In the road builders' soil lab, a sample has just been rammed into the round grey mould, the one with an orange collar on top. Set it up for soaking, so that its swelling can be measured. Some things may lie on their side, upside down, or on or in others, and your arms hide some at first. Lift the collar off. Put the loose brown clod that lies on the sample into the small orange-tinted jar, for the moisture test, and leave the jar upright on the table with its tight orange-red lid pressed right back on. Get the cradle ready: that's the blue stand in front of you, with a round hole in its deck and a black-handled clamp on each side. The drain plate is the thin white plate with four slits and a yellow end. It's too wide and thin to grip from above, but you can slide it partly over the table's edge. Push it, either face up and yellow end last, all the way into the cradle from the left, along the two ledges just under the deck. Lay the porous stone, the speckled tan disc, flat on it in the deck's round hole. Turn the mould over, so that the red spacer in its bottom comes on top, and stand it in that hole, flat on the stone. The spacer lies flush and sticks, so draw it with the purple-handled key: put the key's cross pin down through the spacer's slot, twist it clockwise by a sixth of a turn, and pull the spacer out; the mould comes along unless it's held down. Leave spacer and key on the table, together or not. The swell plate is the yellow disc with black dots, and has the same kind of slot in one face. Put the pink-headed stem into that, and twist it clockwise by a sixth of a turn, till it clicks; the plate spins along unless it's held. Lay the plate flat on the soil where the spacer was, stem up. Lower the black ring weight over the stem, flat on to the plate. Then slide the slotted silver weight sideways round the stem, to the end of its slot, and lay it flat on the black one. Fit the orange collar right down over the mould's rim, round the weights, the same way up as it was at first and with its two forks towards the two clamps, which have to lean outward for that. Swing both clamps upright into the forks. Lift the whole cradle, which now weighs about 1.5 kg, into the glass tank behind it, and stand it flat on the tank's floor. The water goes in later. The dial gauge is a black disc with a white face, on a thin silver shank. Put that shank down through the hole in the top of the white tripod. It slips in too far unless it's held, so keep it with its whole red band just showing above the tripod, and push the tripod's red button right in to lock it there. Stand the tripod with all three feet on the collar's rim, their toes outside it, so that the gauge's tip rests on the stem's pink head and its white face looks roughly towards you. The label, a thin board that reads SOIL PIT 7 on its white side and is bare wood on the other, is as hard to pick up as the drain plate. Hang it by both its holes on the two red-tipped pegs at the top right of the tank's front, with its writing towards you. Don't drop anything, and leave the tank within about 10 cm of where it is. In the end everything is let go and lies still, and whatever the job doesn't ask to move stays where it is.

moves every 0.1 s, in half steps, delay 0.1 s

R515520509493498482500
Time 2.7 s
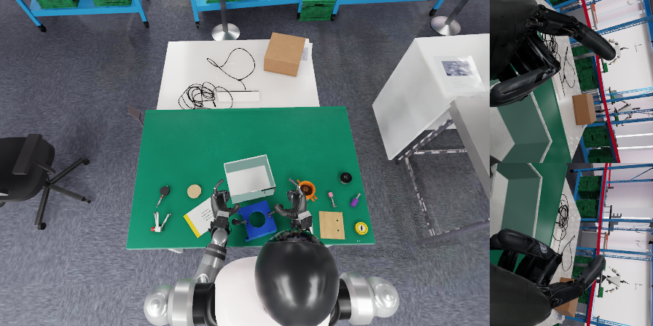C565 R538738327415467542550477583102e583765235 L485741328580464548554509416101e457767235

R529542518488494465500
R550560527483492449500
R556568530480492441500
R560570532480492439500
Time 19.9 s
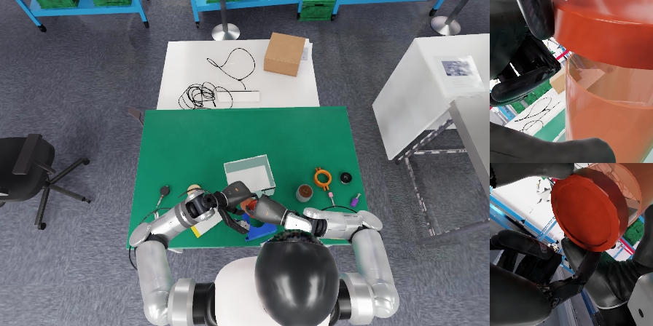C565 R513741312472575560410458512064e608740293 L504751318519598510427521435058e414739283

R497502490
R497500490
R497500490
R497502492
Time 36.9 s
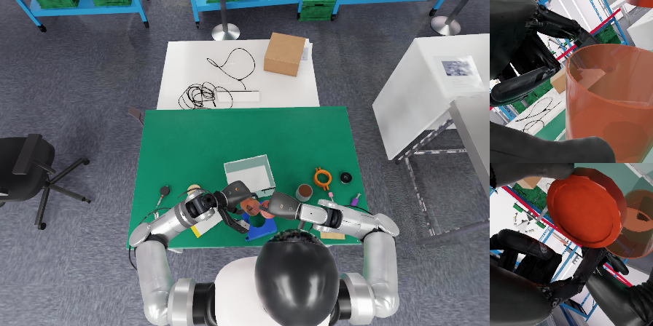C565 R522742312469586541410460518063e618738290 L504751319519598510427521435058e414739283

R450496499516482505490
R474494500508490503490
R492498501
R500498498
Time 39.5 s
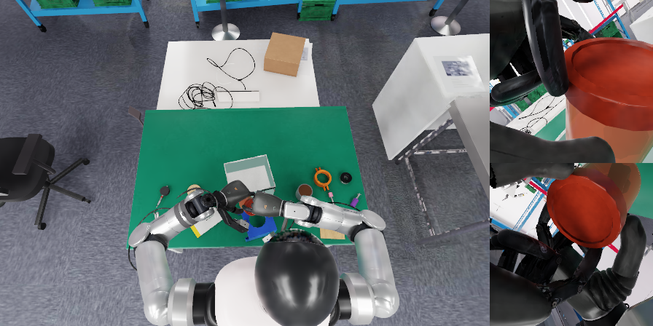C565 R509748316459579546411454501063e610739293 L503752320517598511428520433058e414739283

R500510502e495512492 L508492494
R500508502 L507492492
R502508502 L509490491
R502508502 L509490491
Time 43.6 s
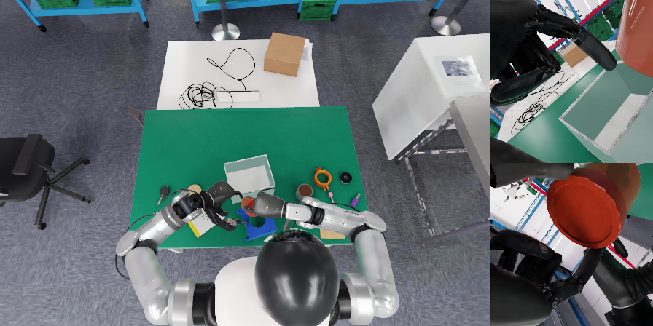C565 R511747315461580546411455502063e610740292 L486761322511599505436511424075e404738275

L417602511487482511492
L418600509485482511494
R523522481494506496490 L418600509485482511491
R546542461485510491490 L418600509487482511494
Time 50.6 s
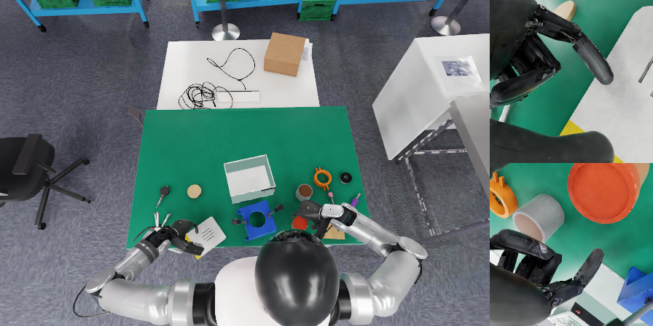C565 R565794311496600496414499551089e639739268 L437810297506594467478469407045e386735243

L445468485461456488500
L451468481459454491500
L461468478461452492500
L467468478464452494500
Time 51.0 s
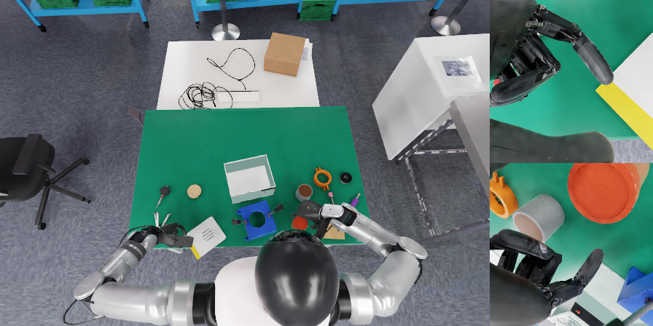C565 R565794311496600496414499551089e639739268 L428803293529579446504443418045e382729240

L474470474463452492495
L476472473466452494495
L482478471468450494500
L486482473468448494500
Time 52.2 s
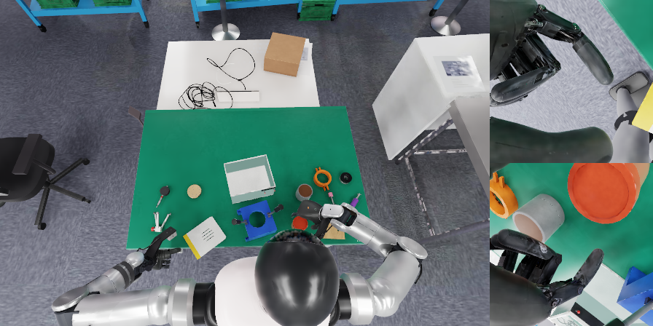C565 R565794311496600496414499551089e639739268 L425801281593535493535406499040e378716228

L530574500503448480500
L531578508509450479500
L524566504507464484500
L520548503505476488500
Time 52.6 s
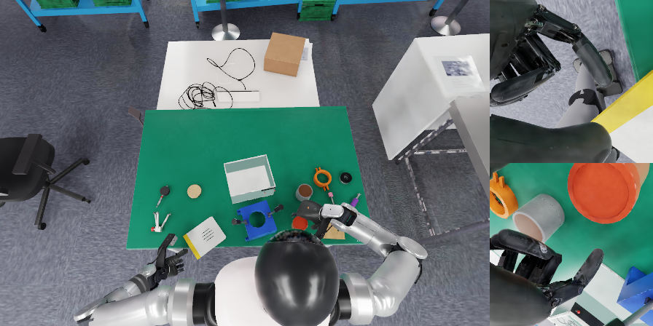C565 R565794311496600496414499551089e639739268 L431815281594521528520402506037e386732221

L508522507504488494500
L504508504
L496500504
hold
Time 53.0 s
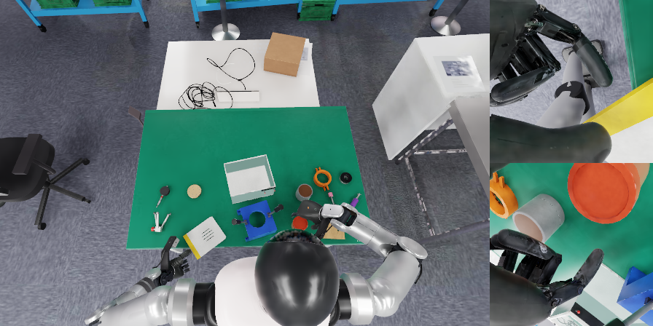C565 R565794311496600496414499551089e639739268 L433819281592516536515401506037e391739218

hold
L514504507
L533506514
L543506513
L539506514
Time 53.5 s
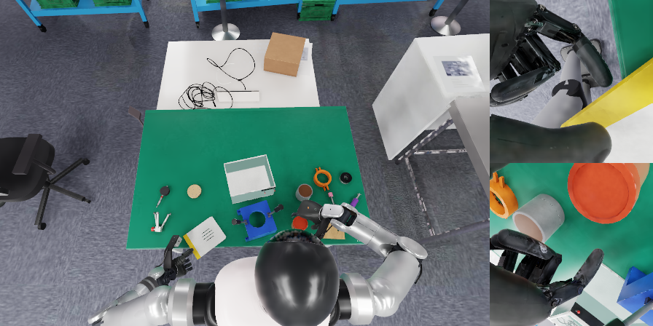C565 R565794311496600496414499551089e639739268 L436820283592517536516401506037e392741219

L523504509500500500465
L510500503500500500465
L502500500500500500495
hold
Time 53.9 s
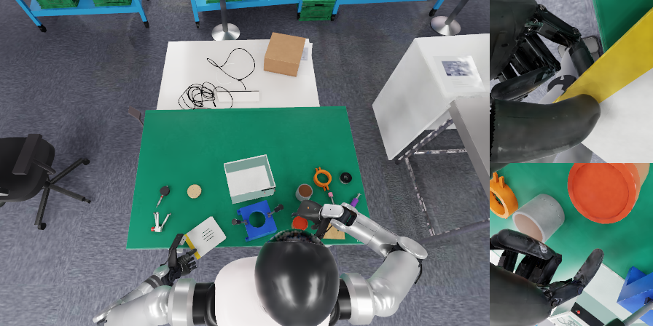C565 R565794311496600496414499551089e639739268 L440821284592517536515401506003e394743219

hold
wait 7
L500476500
L500450500
L506426506500506500500
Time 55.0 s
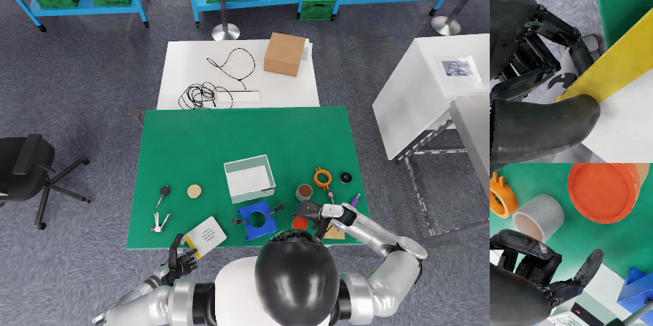C565 R565794311496600496414499551089e639739268 L441818284592516536515401506003e393741219

L517412509500512500500
L550442525502530500500
L577480537500546500500
L571500542502540500500
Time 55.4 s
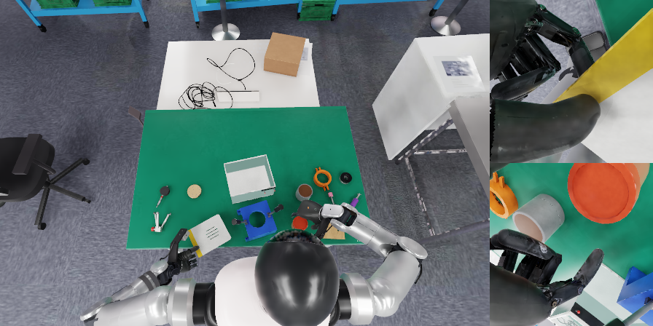C565 R565794311496600496414499551089e639739268 L448806286596517520516401505002e388736222

L551506539504528500500
L525506518502512500500
L507500510e497498520
Le493492514
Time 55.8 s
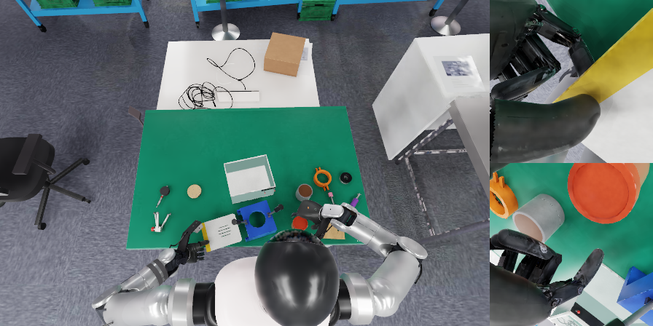C565 R565794311496600496414499551090e639739268 L457807291599516504516401501002e391742230

L498498502
L498498504
hold
hold
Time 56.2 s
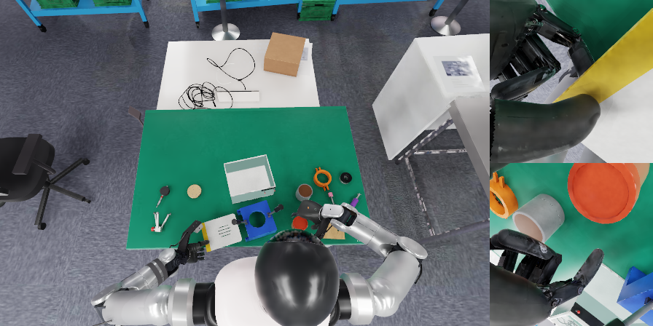C565 R565794311496600496414499551090e639739268 L457807292599517505516401501002e390742231

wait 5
L510500505498500502500
L521500511496498502500
L533498512
L533498510e506508530
L537500510e504506536
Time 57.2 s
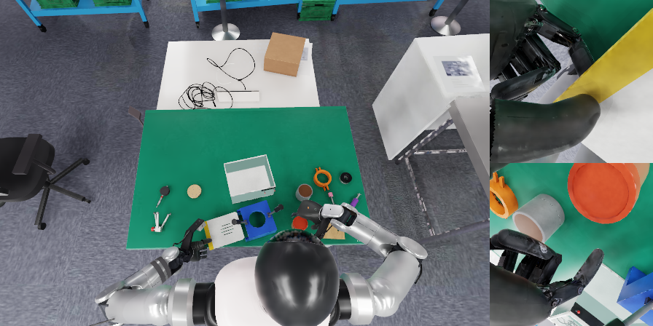C565 R565794311496600496414499551090e639739268 L461807293598518506518402503002e392744233

L537498514
L551498517
L561498518
L568496522e533528540
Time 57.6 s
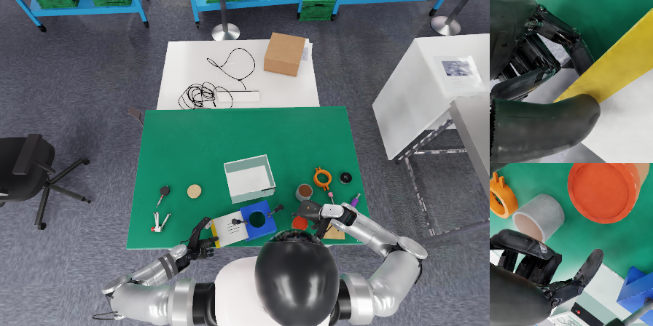C565 R565794311496600496414499551090e639739268 L469807296598518505518402503002e395747239

L566498522e533522546
L564498522
L566498522
L565498520
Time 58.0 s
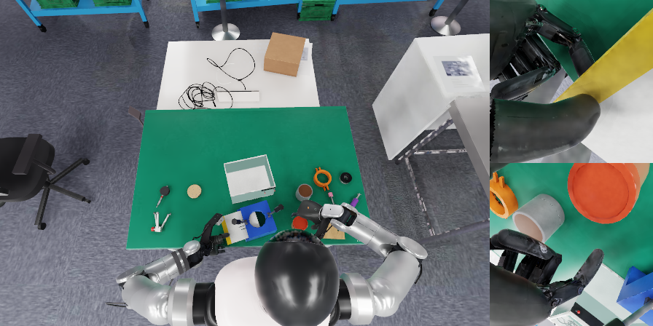C565 R565794311496600496414499551090e639739268 L480807299598518505518402503002e402752246

L565498520
L553498517e534512538
L541498513e526506534
L527500510
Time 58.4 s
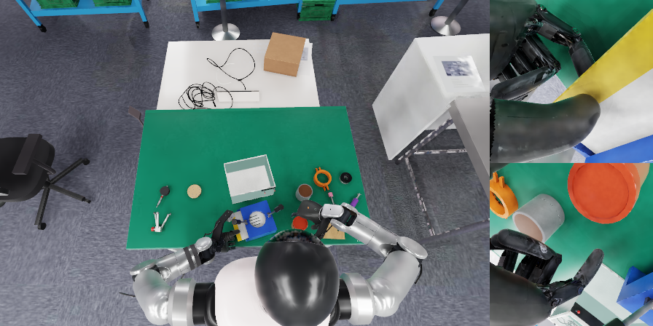C565 R565794311496600496414499551090e639739268 L493807303598518506518402503002e411756252

L520500507
L512500503
L506500500
L502500500
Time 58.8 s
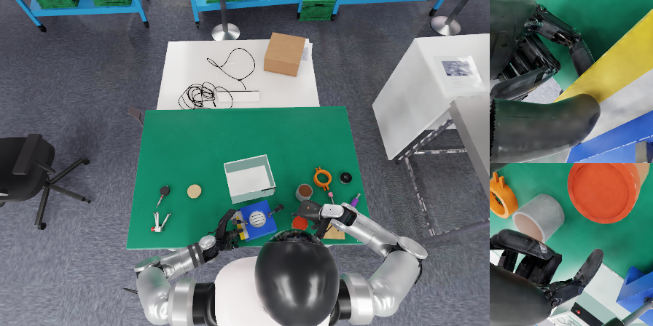C565 R565794311496600496414499551090e639739268 L496807305598518505517402503002e413757254

hold
R508496528500516500500 L502500500500500500530
R513494553500534500500 L502500500500500500530
R521486579498548502506 L502500500500500500516
R524478587496556502506
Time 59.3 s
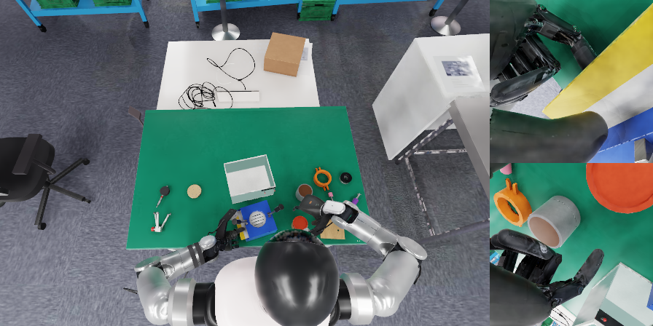C565 R567793319495600496424499565090e638740269 L496807305598517505517402503023e413757254

R526482597498562502506 L476496498
R522492595498560502505 L450492497
R519522585496554502505 L433482514520506505508
R517542579498550502500 L436472530541514509508
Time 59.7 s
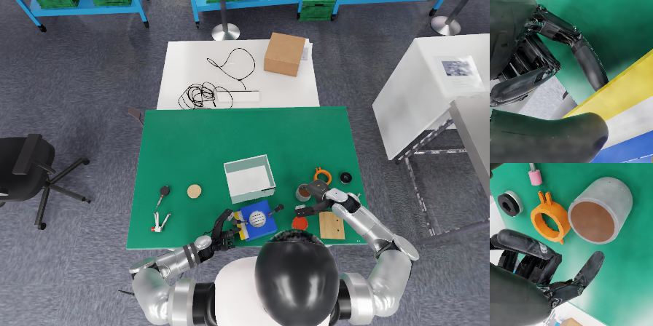C565 R573791339493600498459499591095e633744271 L490806305598518505518402499026e409755253

R509542554498536502500 L440474538551520517512
R502534532498522502500 L447478544553522519509
R499518516500510502500 L449486545552524523512
R496506504 L447490547552526527510
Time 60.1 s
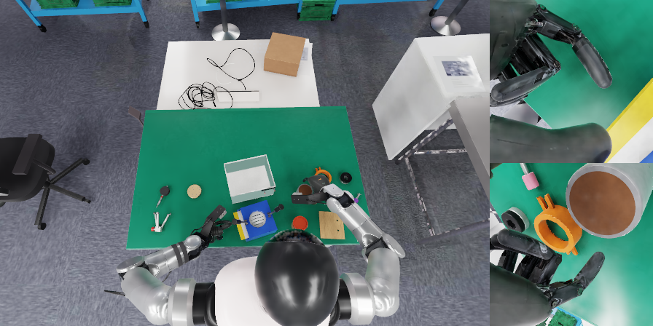C565 R576798349492600498481500598096e625748273 L479801313596528498525411461038e401749254

R498500500 L447494549548528529513e486486503
R498500500 L445500552544528533510e492492503
L443506552540526535513
L445508552537526540510
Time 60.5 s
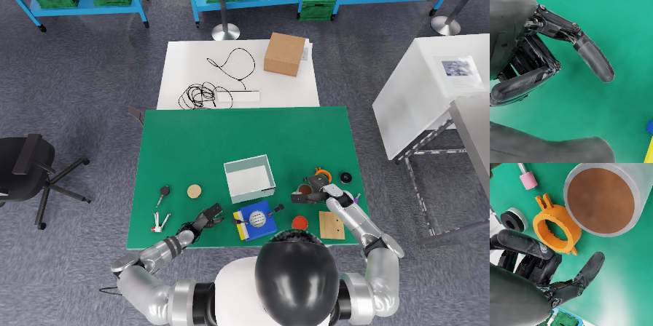C565 R576798350491600499482499598096e625748273 L469800322586551492530437428052e398745256

L445510554533526544513
L445512554531528548511
L444514558525526552514e506492524
L444514558521522553511e509496521
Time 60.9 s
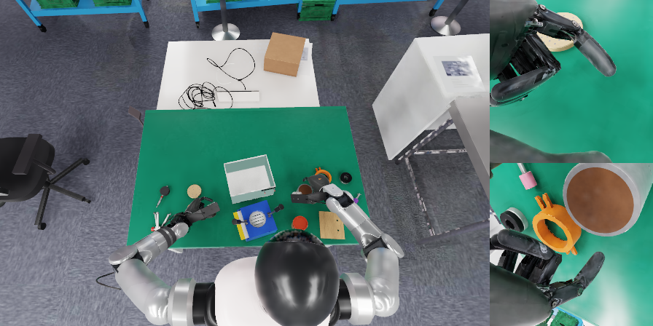C565 R576798350491600499482499598096e624748273 L458803333562578492529467410067e397741263

L446514558515516553514
L447516555512516557511
L450512557510516559514
L450512557506512560510e528500536
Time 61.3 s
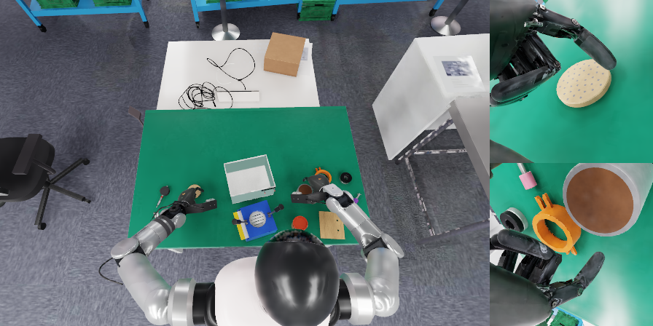C565 R576798350491600499482499598096e624748273 L446808344523597495525489404083e400739270

L453506555502506556510e534506532
L459506549497500550507
L470502538498500538500
L482498527500500526500
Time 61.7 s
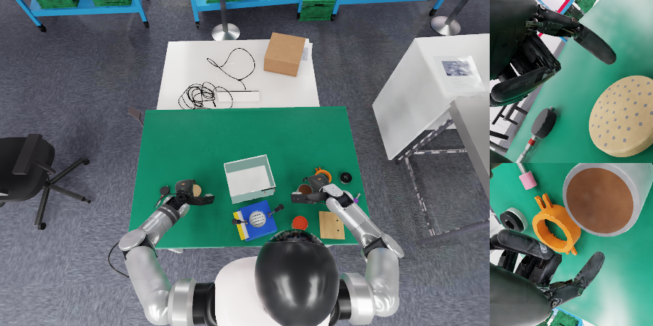C565 R576798350491600499482499598096e624748273 L436810353483598494524499403093e405739277

L491500513499500512500e516510503
L498498504e508512495
L502502498
hold
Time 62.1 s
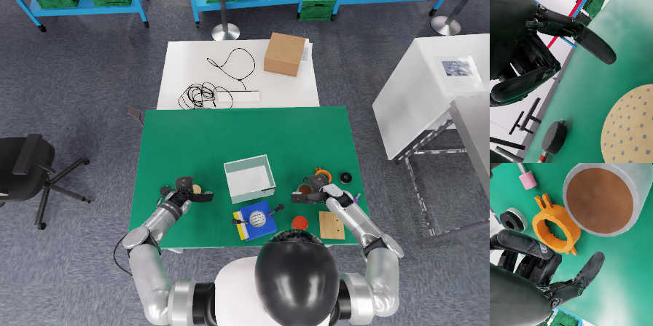C565 R576798350491600499482499598096e624748273 L434810356475597494524500403093e408740279

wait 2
R498518500 L496518498
R496538500 L492536497
R494546498 L492544495
R494542500 L492542495
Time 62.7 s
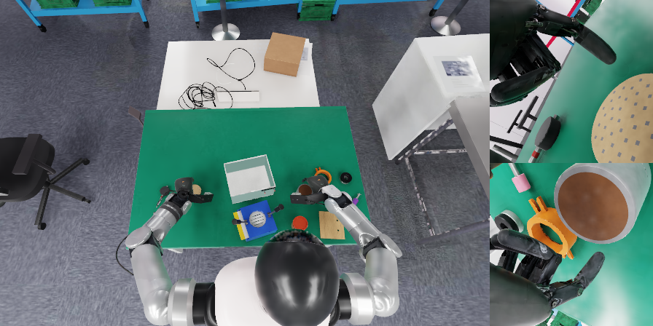C565 R575803350491600499482499598096e623749273 L433814356475597494524500403093e410741279

R496522500498498500460 L496524496498500502460e518518495
R498506500498498500460 L500508496498500502460e508512494
R500498504500500500460 L504502500500500498460
R500498502502500500460 L500504496500500500460
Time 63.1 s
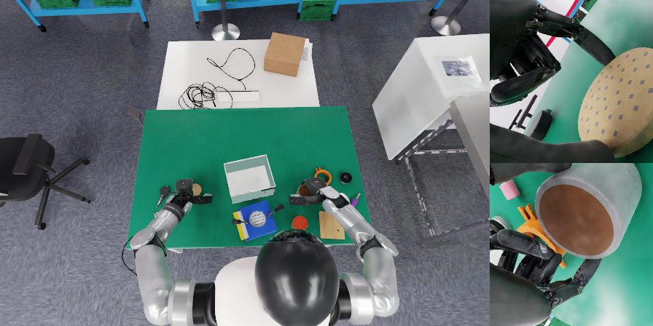C565 R575807350491600498481500598071e621750274 L432818356475597494524500403064e413743278

R500498502502500500460 L500504496500500500460
R500498502500500500460 L500504496498500500460
L500504496
L500504496
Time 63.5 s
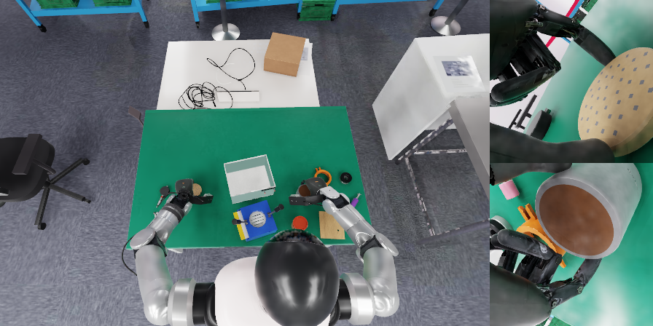C565 R575807350491600498481500598071e621750274 L432818356475597494524500403064e412743278

L500504496
L500504496
L500504496
L500504496
L500504496
L500504496
L500504496
L500504496
L500504496
L500504496
L500504496
L500504496
L500504496
R500482500 L500478496
R500464500 L502454494500502500490
R500458502 L520438471502514498490
R500464502 L540438441500526496490
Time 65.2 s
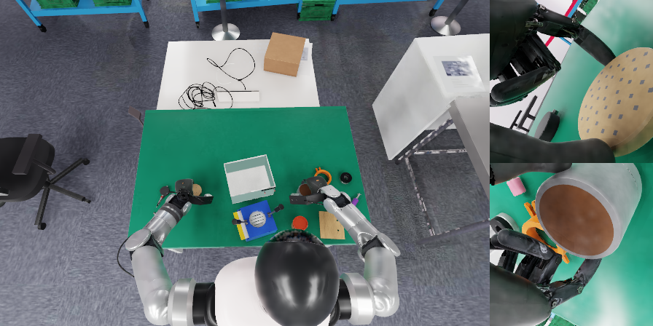C565 R575803350491600498481501598071e622749274 L434812353475597493521499402064e408742276

R500480502 L560436432498532494490
R498492502 L570430435497530492490
L581422447497528492490e479494481
L583420453499528492490e493500490
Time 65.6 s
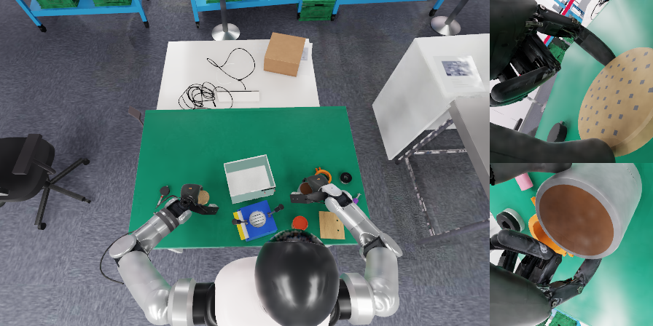C565 R575800350491600498481500598071e623749274 L447799340478597496500495400064e399737271

L592418458501526490490
L592420460499526492490
L596420468501526492490
L600422472503526492490
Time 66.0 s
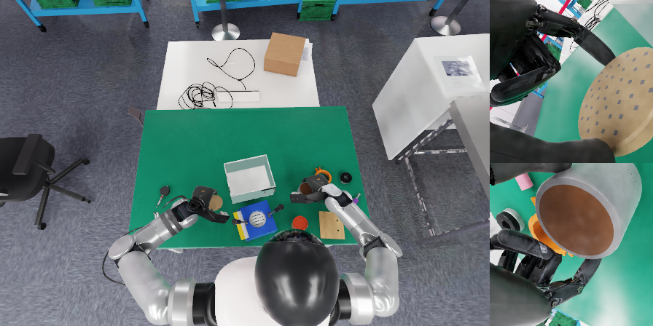C565 R575800350491600498481500598071e623749274 L465784330482598497481494402064e400738272

L604428471504528494490e554524531
L610434471504528494490e566528536
L620456466504530494490
L620474468506534498490
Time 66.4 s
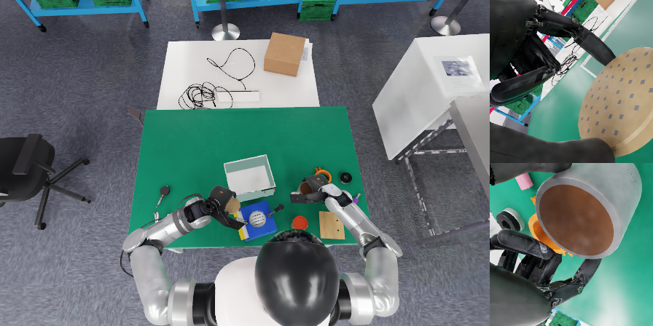C565 R575800350491600498481500598071e623749274 L486772323485599501461495408063e410741279

L610520469508536503490
L597558474510536507490
L565588480509530511490
L541594487509522511490e544524495
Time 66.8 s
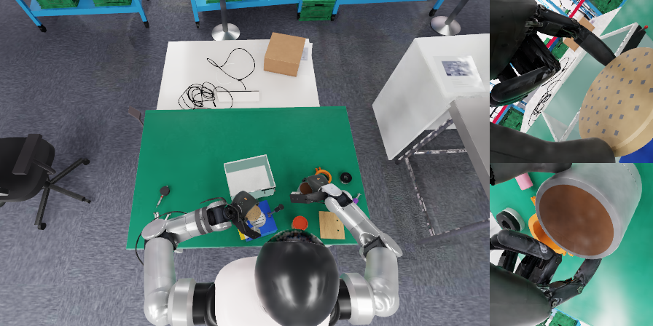C565 R575800350491600498481500598071e623749274 L507779317484598510440499420063e423742286

L520576493507514510490e531530482
L513554489502508506490
L506524498
L504506500
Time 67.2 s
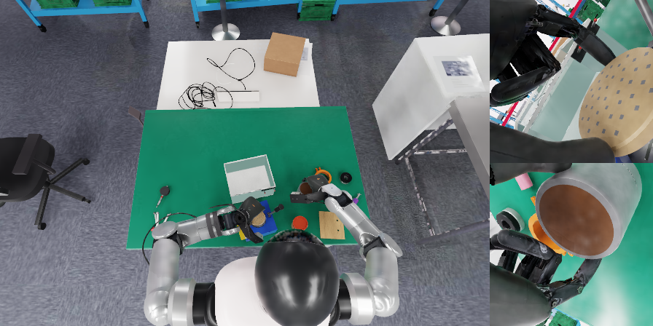C565 R575800350491600498481500598071e623749274 L511793316479596516433498426063e429746285

L502498502
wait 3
L502510502
L502520502
L502528500
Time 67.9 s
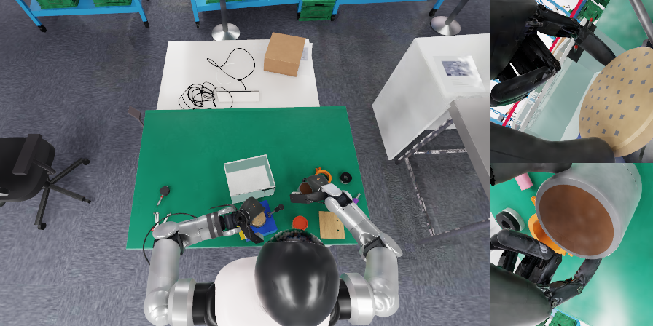C565 R575800350491600498481500598071e623749274 L512794316479596517433498426063e430746284

L504526500e514526475
L502516500e513524477
L502506496
L504500506498498500533
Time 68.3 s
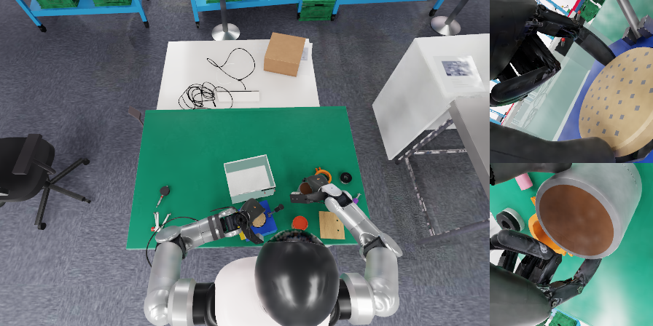C565 R575800350491600498481500598071e623749274 L512798316479596517433498426063e432750281

L507500510498498500533
L506498508500500500525
L502498504500500500505
Le504506494
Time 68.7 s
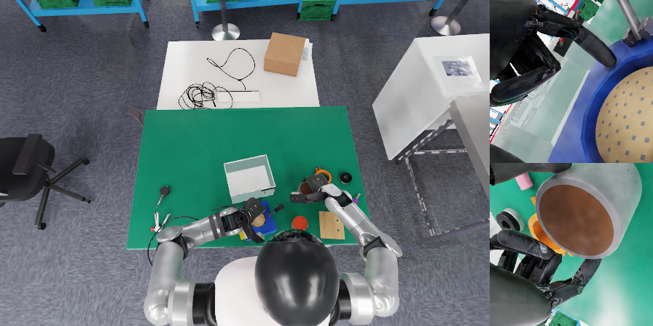C565 R575800350491600498481500598071e623749274 L513798317479596516433497426086e433750281

Le504506494
hold
hold
hold
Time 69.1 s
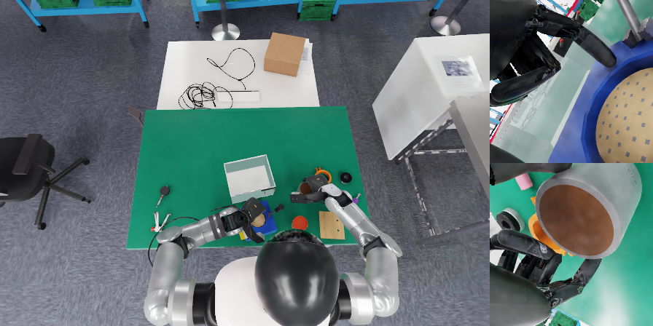C565 R575800350491600498481500598071e623749274 L513798317479596516433497426086e433750281

hold
R490476495500498504490 L500474500
R477452489501496510490 L500448500
R469432486503494516490 L489422485497500482500
R467424480503492518490 L476412465490498467500
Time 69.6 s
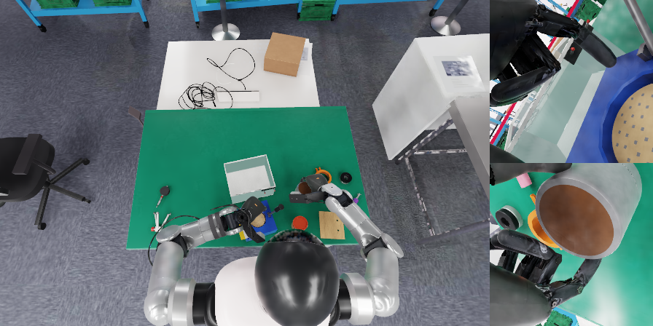C565 R571793348486599498479499598071e624748273 L513791316481597515433498426086e431750280

R460418476503490520490 L457422455483494451500e415522431
R456416477503490522490 L451428451478492441500e410524410
R452418475502490524490 L439444458474486442505
R450422473502488524490 L438452468476484443505
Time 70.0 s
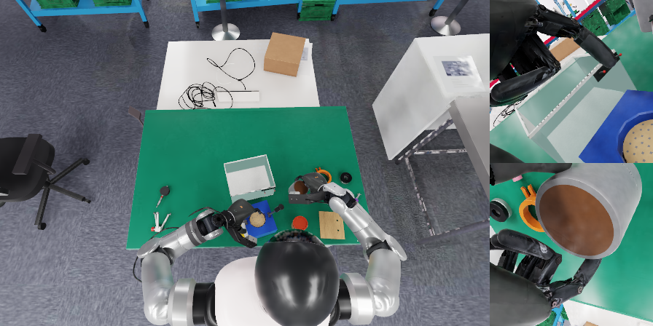C565 R562776344471596498473493596071e626748272 L506774307518598502438513423087e416752268

R442424472504486526490 L436462478476480445505
R438428470504486528490 L437468484474480446500
R434432466502486530490 L441474492476478445500
R432436464502486532490 L442480500476476445500
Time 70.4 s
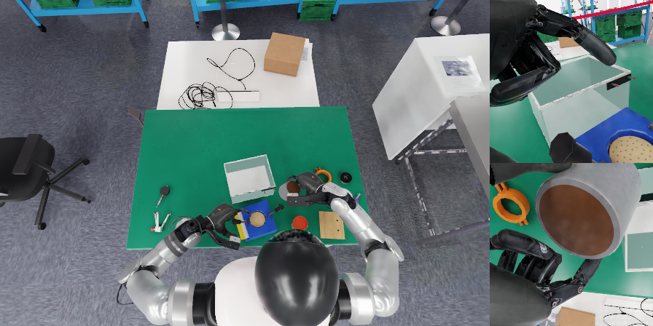C565 R550761337453588496466486593071e624749272 L494764303558581492456522413090e404753250

R425444463504486536490e461526490 L448484501476476445500
R419452459504484538490e455530489 L452488505476474445500
R415462455503482540490 L460488507476476445505
R413468455503482540490 L464486506476476445505
